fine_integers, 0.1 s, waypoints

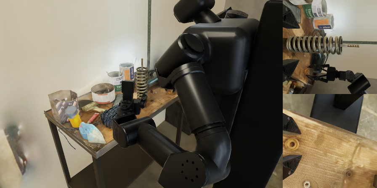R 315 -284 31, -8 33 -94, 97 26 0, 40. L 278 99 176, 50 -85 -17, -86 -50 0, 61. Camera -261 720 648, 55 -67 -49, -77 -63 0
31467,-28372,3051,-17376,-22662,-3036,3975,27790,9936,17589,17395,-10001,14673,6054

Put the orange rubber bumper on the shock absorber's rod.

31389,-28198,2299,-17488,-22727,-2952,4094,27737,9878,17553,17481,-10046,14572,6212
